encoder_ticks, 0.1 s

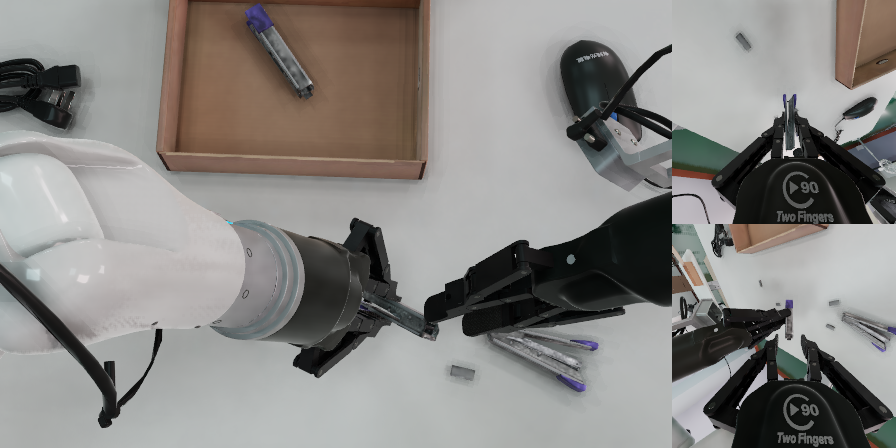R joints 105 -63 -87 18 -50 -97 86, 408 -87 134, -12 68 -72, -14 -73 -67, 40. L joints -110 74 90 -78 88 67 145, 424 -33 85, 8 -37 -93, 89 -39 23, 16. Camera 299 -2 847, 25 1 -97, 0 -100 -1
3244,1333,1064,2251,1474,939,3021,40,799,2885,3073,1163,3044,2811,3700,16

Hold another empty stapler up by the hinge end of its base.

3228,1339,1065,2299,1477,977,3044,40,799,2885,3073,1163,3044,2811,3701,10
